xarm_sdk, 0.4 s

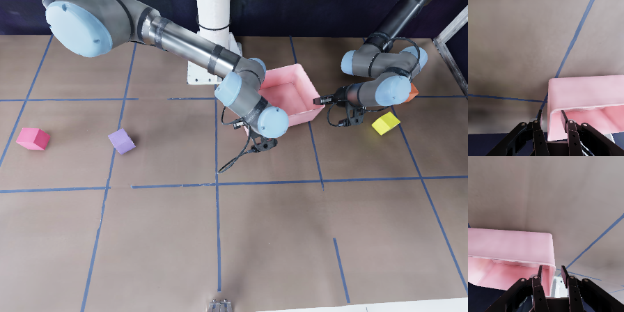R 380 112 98, -59 -9 -80, 27 -96 -9, 44. L 300 413 98, -54 -24 -81, 27 -96 10, 44. Camera 857 1 807, -41 7 -91, 6 100 5
right.set_servo_cartesian([380.2, 111.6, 98.1, -173.3, 35.9, 19.7])
right.set_gripper_position(428)
left.set_servo_cartesian([300.1, 412.5, 98.5, 173.1, 35.7, 11.8])
left.set_gripper_position(427)

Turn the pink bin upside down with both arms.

right.set_servo_cartesian([379.7, 108.1, 93.3, -173.4, 36.0, 19.5])
right.set_gripper_position(3)
left.set_servo_cartesian([299.1, 413.1, 96.6, 173.3, 35.6, 12.0])
left.set_gripper_position(4)
